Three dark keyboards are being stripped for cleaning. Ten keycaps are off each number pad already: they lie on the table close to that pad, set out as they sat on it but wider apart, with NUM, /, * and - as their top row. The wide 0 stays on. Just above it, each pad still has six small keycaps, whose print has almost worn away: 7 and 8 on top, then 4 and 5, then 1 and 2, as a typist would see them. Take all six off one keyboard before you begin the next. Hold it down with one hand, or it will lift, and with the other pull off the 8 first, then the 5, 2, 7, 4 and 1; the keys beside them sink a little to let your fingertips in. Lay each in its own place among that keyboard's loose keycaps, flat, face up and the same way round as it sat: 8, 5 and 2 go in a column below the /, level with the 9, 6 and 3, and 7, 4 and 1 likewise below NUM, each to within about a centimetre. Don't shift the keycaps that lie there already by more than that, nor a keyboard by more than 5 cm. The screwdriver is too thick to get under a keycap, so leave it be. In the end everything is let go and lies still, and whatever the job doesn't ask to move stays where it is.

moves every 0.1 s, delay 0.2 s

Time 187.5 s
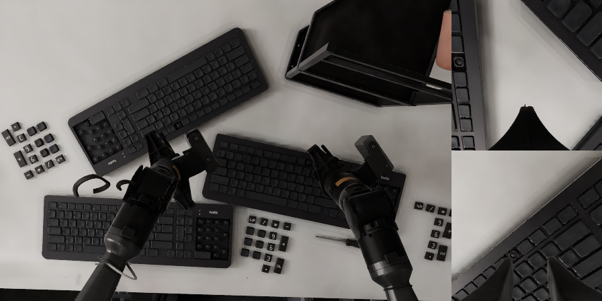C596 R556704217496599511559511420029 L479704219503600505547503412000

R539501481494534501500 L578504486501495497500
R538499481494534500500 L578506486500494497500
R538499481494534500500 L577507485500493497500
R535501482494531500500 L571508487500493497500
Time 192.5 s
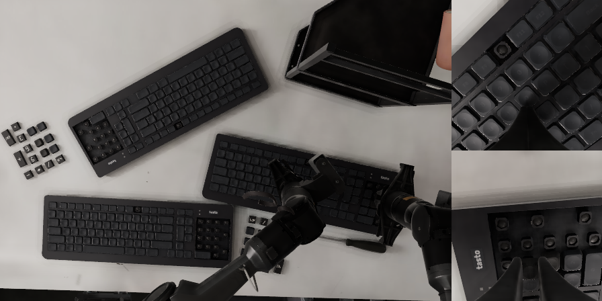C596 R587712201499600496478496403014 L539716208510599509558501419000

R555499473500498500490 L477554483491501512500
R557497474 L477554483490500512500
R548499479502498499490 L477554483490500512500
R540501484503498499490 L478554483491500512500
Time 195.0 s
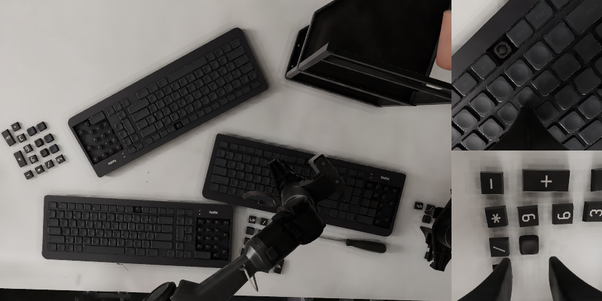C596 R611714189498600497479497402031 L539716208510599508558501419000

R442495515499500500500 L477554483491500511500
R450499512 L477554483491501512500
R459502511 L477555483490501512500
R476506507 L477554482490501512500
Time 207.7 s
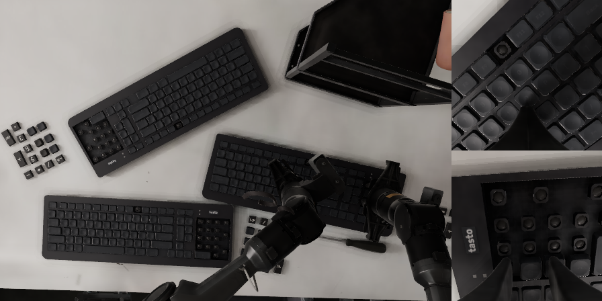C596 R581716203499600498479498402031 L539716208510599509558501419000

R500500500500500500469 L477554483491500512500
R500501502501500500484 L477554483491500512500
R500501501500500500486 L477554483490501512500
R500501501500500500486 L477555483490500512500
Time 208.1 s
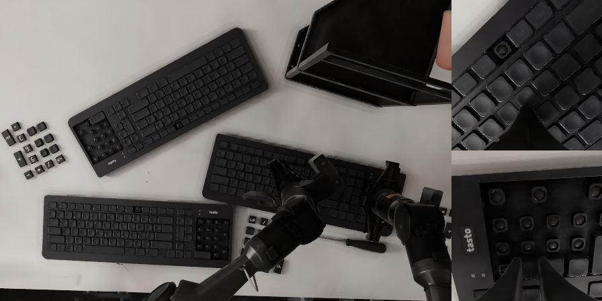C596 R580716202499600498479497402015 L539716208510599509558501419000

R500500501500500500486 L478554483491501512500
R499496501 L477555482491500512500
R499492501 L477555482491501512500
R500486501 L478554483491501512500
R500479502 L477554482490501512500
R510481497 L477554482490500512500
R520483492 L478554483491500512500
R536490484 L478554483491500512500
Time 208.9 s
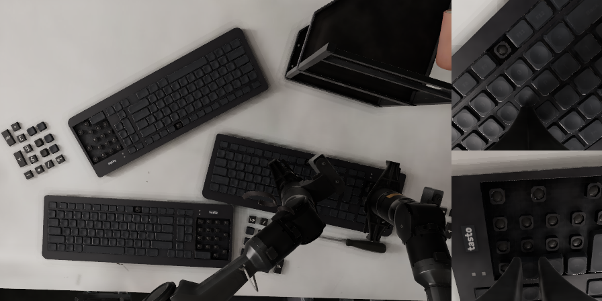C596 R581714202499600497479497402015 L539716208510599509558501419000

R547496476 L477554483491501512500
R553497472 L477554483491501512500
R554496473 L478554483491501512500
R545498478 L478554483491500512500
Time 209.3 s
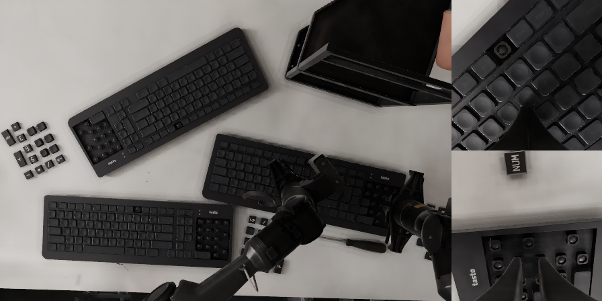C596 R591712198499600497478497403015 L539716208510599509558501419000

R536501483 L477554483491500511500
R520509491 L477554483491500512500
R509517497 L477555483490501512500
R502515499 L477555482490501512500
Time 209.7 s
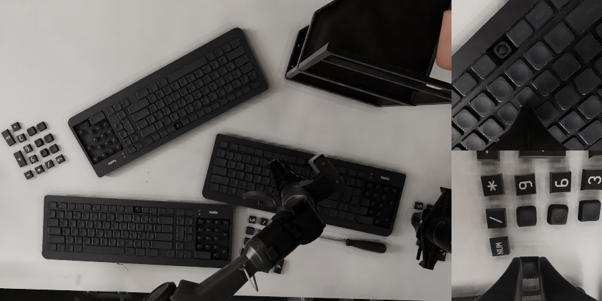C596 R607713190498600497478496403015 L539716208510599509558501419000

R500508499 L477554482491501512500
L478554482491500512500
L478554483491500512500
L477554483490500512500
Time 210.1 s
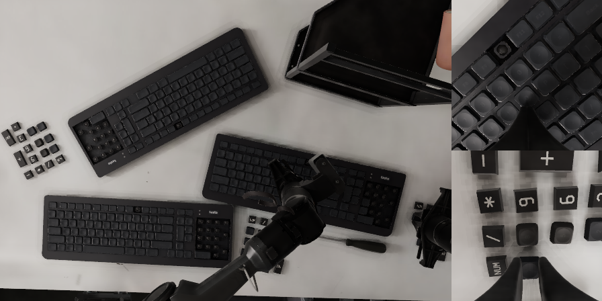C596 R609717189499600498479498402015 L539716208510599509558501419000

L477554483491501512500
L477555482491501512500
L478554483491501512500
R500502500501500500504 L477554483490500512500
R500505500 L477554482490500512500
R500503501501500499514 L478554482491501512500
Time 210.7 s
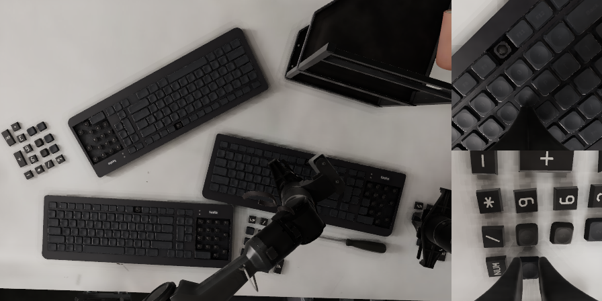C596 R609717189499600498479498402015 L539716208510599509558501419000

R500501501500500499509 L477555482491501512500
R499492501 L477554483491501512500
R497483502 L477554483491500512500
R482480507500500500507 L477554482490500512500
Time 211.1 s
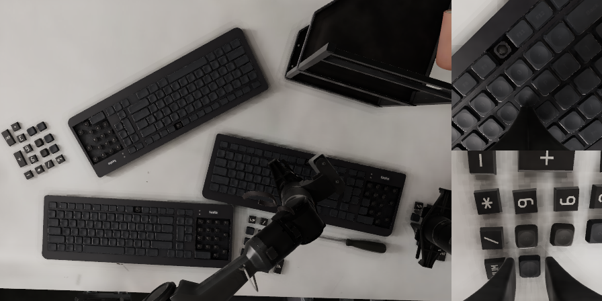C596 R609718189499600499479499402025 L539716208510599509558501419000

R468479512501500499507 L477554483490500512500
R446486519 L477554483491501512500
R432491523 L478554482491501512500
R436497522 L478554482491501512500
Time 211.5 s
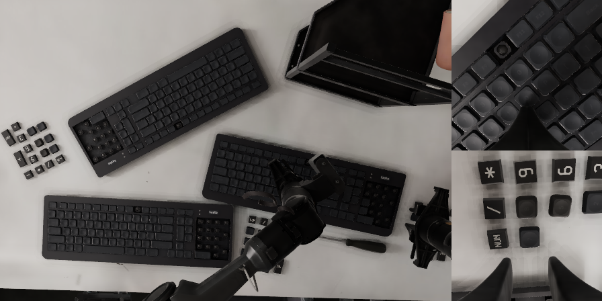C596 R602714191499600499479498402030 L539716208510599509558501419000

R446501518 L478554483491501512500
R469506511 L477554483491500512500
R487510506 L477554483491500512500
R497510504 L478554483491500511500
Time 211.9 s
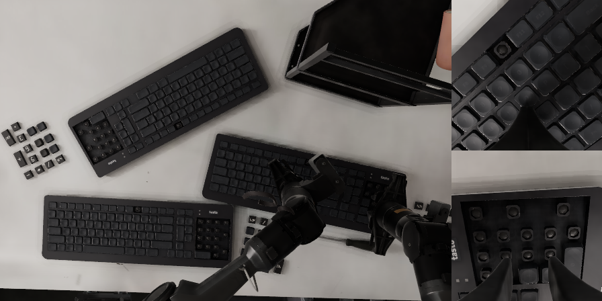C596 R581713197499600499479499402030 L539716208510599509558501419000

R500510503 L477554483491500512500
R500506501 L477555483490501512500
R500504501 L476555482490501512500
R499504501 L477554482491501512500
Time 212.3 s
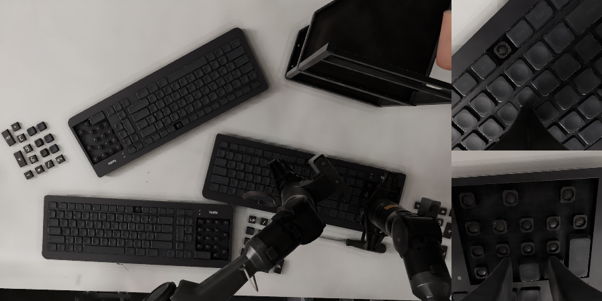C596 R580716198499600499478498402031 L539716208510599509558501419000

R500504501 L478554482491500512500
R500504500 L477554482491500512500
R500504501 L477554482490500512500
R500504501 L477555483490501512500
R500504500 L477554482491501512500
R500504501 L478554483491501512500
R500502500500500500470 L478554483491500512500
R500500500500500500470 L477554483490500512500
R500501502501500500484 L477554483491500512500
R499501501500500500486 L478555482491501512500
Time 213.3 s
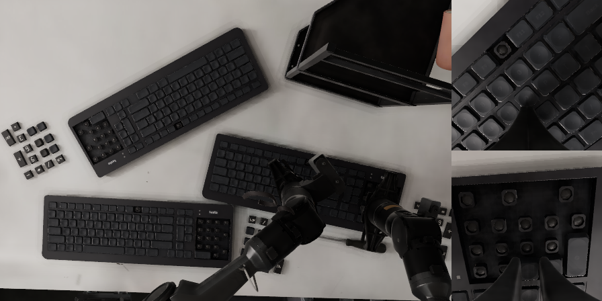C596 R580716198499600498478498402016 L539716208510599509558501419000

R499501500500500500486 L478554483491501512500
R499500500500500500486 L477554483491501512500
R499496501 L477554483491500512500
R499492501500499499490 L478554483491500511500
R499486501 L477554483491501512500
R500479502 L477554482490501512500
R511481497 L477554482490501512500
R521483491 L477554482491500512500
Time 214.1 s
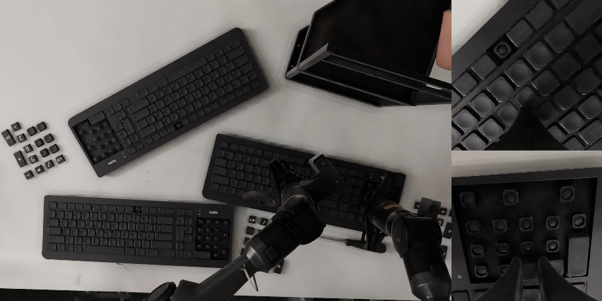C596 R580715198499600498478498402015 L539716208510599509558501419000

R536490482 L478554482491500512500
R547496473 L478555483491500512500
R553497470 L477554483490501512500
R554496471 L477554483491500512500
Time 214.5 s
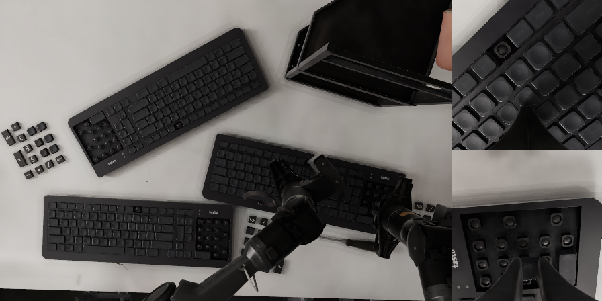C596 R587712194500600498478498403015 L539716208510599509558501419000

R546497477 L477554483491501512500
R537499482502499500490 L478554483491500512500
R522508491 L477554483490501512500
R510516497 L478554483491501511500
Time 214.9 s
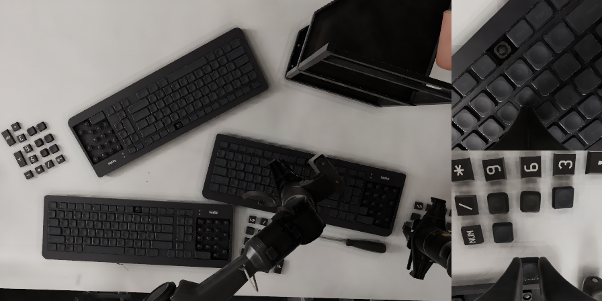C596 R604713184499600497478497403015 L539716208510599509558501419000

R502514500 L478554482491501512500
R501507501 L478554482491500512500
L477555482490500512500
L477554483491500512500
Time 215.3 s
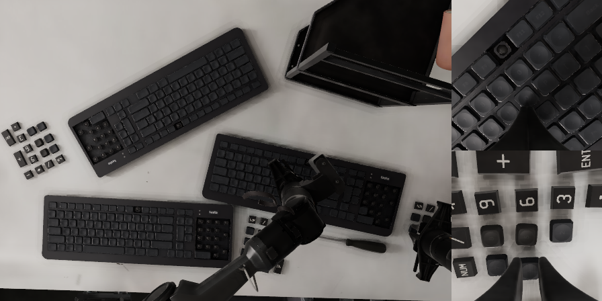C596 R608717182499600498479498402015 L539716208510599509558501419000

L477554483491501512500
L477554483491501512500
L477554483490501512500
L477554482490500512500
R500501500500499500504 L478554482491500512500
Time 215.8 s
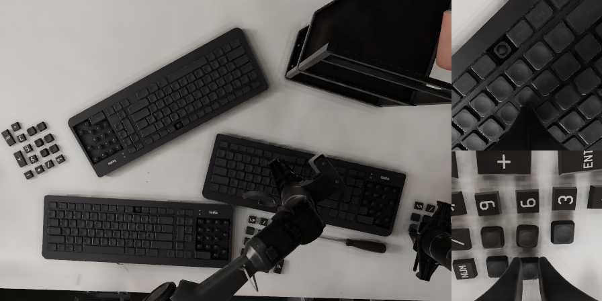C596 R608717182499600499479499402015 L539716208510599509558501419000

R500504500 L478555482491500512500
R500503500499500500514 L478554483491501512500
R500501500499500500509 L477554483491501512500
R498492501 L477554483491500512500
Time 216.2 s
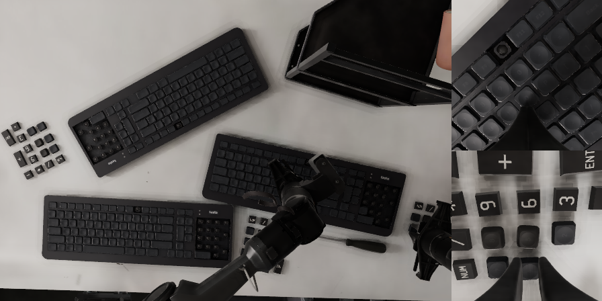C596 R608717182499600499479499402017 L539716208510599509558501419000

R497483502 L478554483491500511500
R487481506500500500507 L477555483490501512500
R477481509501500500507 L477554483490501512500
R462487514 L477554482491501512500
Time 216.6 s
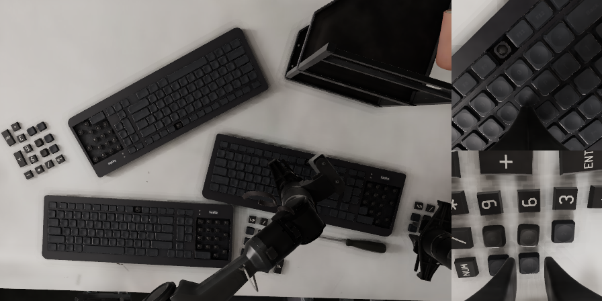C596 R607716183499600498479498402026 L539716208510599509558501419000

R453492518 L478555482491500512500
R447494521 L478554482491500512500
R445495521 L477554482490500512500
R453500517 L477554483490501512500
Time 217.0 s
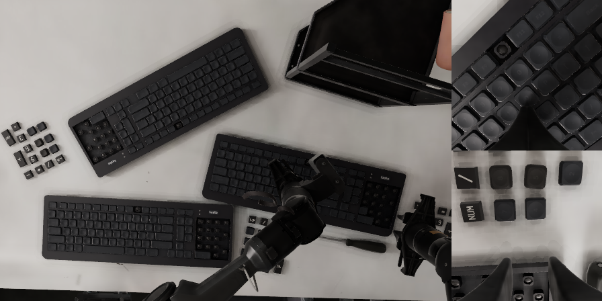C596 R595713187499600499480498402030 L539716208510599509558501419000

R461505513 L477554483491501512500
R478509507 L478554482491501512500
R490510504 L478554483491500512500
R498510503 L477554483491500512500
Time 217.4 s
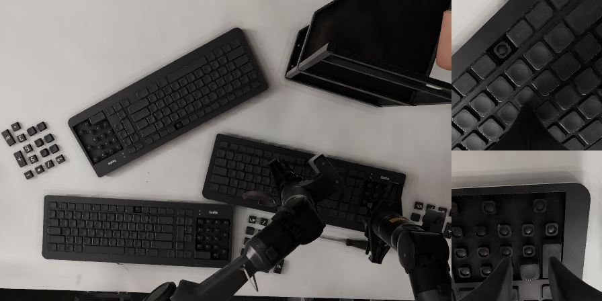C596 R580713193499600498480498402030 L539716208510599509558501419000

R499510501 L477554483491500512500
R499507499 L478554483491501512500
R499505498 L478554483491501512500
R499503498 L477554483491501511500
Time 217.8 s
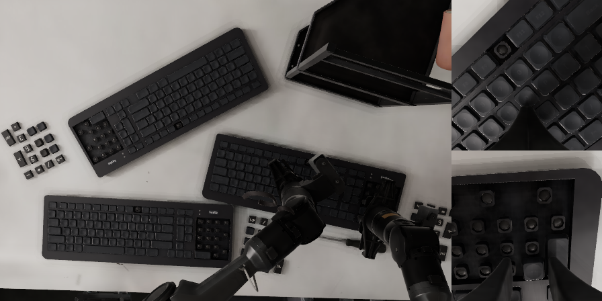C596 R579716194499600499479499402030 L539716208510599509558501419000

R499503498 L477554483491500511500
R500503498 L477554483490500512500
R500503498 L477555482490500512500
R500503498 L477554482491501512500
R500503498 L478554482491501512500
R500501498499500500470 L478554482491501512500
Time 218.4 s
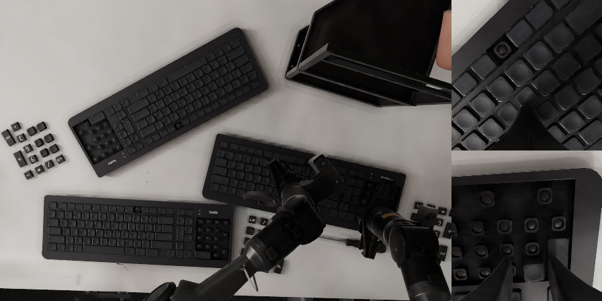C596 R579716194499600499479499402030 L539716208510599509558501419000

R500499499500500500470 L477554482490500512500
R500499501501500500485 L477554483490500512500
R499500501501499500485 L477554483491501512500
R499500501501499500485 L478554482491501512500
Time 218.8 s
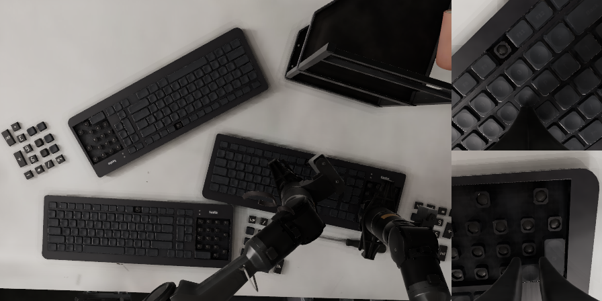C596 R579716193499600498479498402016 L539716208510599509558501419000

L478554482491501512500
R499495501 L477554483491500512500
R499491500500499499490 L477554483491500512500
R500485500 L477554483491501512500
R500479502 L477554483491501512500
R510480495 L477554483490501512500
R520483489 L477554483490500512500
R536491479 L483541487493500509500
R547495470 L489527491495500506500
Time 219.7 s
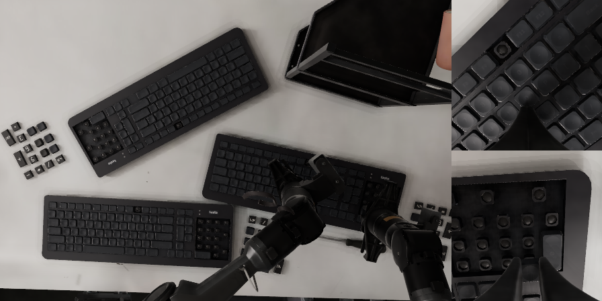C596 R580713193499600499479499402016 L539716208510599509558501419000

R552496466 L493514495497500504500
R553495467 L498500498499500501500
R545497473 L498493498
R537500478501499500490 L497486497
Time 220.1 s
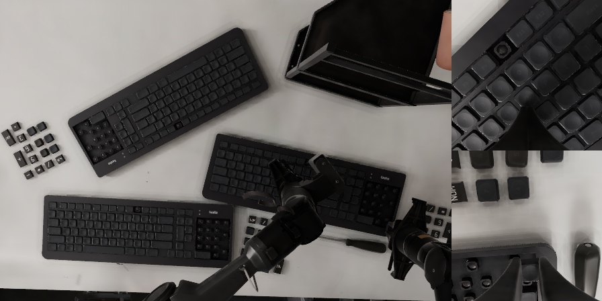C596 R595712183499600497478497403016 L539716208510599509558501419000

R521509488 L497489497
R510517496 L499494498
R503514500 L500496499
R501507500 L501496500
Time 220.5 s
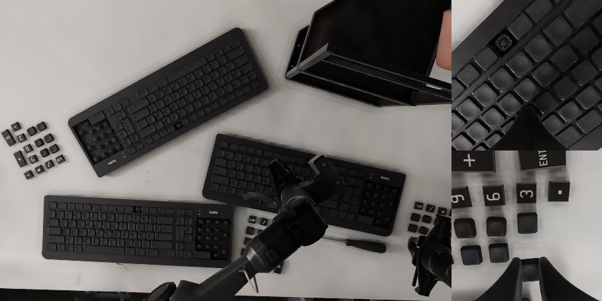C596 R606714176499600498479498402015 L537714207508599507558501419000

L501497500
L501497500
L501497500
L501497500
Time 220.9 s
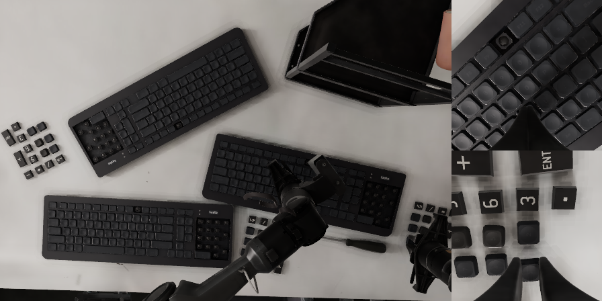C596 R606717176500600498479498402015 L537713207508599507558501419000

L501497500
L501497500
L501498500
L501498500
hold
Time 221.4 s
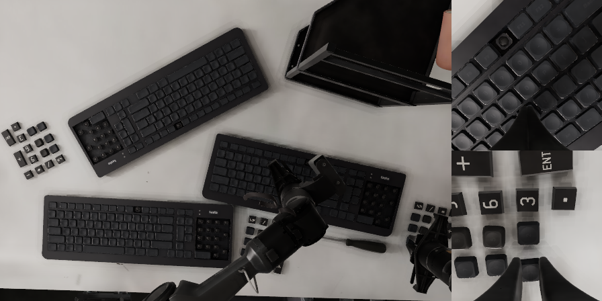C596 R606717176499600498479498402015 L537713207508599507558501419000

hold
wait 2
R501502501501500500504 L496491497500500500514
R500505500 L492483494500500500510
R500504500500499500514 L478480484500500500540
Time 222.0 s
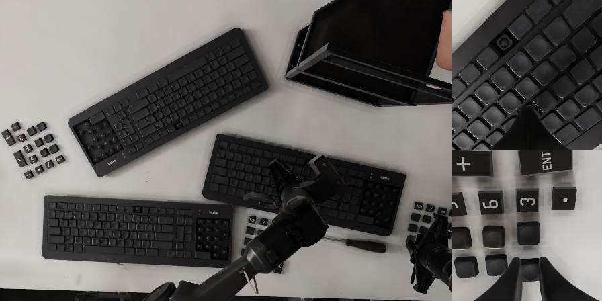C596 R606717176499600498479498402015 L538712207508599507558501419002

R499503499500499500509 L467481476500500501539
R499492499 L460488471500500500540
R499482499 L460492470500500499536
R500472499500501500507 L467497476501500499540
